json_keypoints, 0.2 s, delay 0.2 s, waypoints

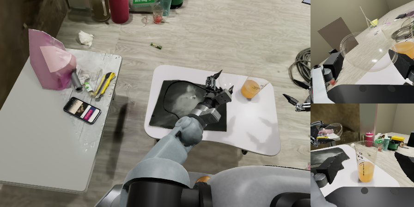R 517 -285 178, 58 81 -6, 82 -58 0, 92. L 521 -33 174, 87 -49 -4, -43 -73 -53, 80. Camera -34 232 923, 47 1 -88, 12 -99 5
{"right": {"points": [447.9, -382.3, 184.8, 471.5, -252.2, 178.0, 563.0, -317.1, 178.0]}, "left": {"points": [415.8, 25.0, 178.9, 498.8, -69.9, 147.2, 542.3, 3.3, 200.0]}}

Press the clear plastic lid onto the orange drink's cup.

{"right": {"points": [448.3, -382.6, 184.6, 472.0, -252.4, 177.9, 563.4, -317.5, 177.7]}, "left": {"points": [436.7, -13.5, 200.9, 518.5, -109.2, 170.9, 558.9, -44.1, 230.5]}}
